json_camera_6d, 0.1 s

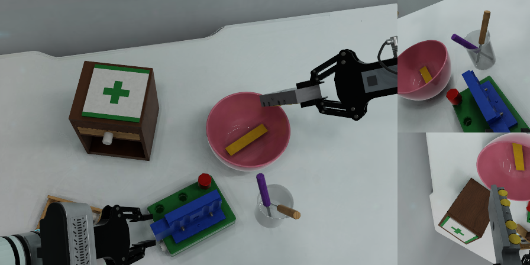R 146 -52 633, -85 16 50, 23 97 8, 18. L -82 147 714, 64 0 77, 11 99 -9, 32. Camera 806, 0 -43 -90
{"right": {"position": [0.146, -0.052, 0.633], "rotation": [0.468, -0.182, 0.865, 0.226, 0.971, 0.082], "gripper": 0.018}, "left": {"position": [-0.082, 0.147, 0.714], "rotation": [0.760, -0.140, -0.635, 0.109, 0.990, -0.087], "gripper": 0.032}}

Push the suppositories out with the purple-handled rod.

{"right": {"position": [0.146, -0.052, 0.633], "rotation": [0.468, -0.180, 0.865, 0.224, 0.971, 0.081], "gripper": 0.000}, "left": {"position": [-0.065, 0.136, 0.702], "rotation": [0.748, 0.286, -0.599, -0.219, 0.958, 0.185], "gripper": 0.033}}
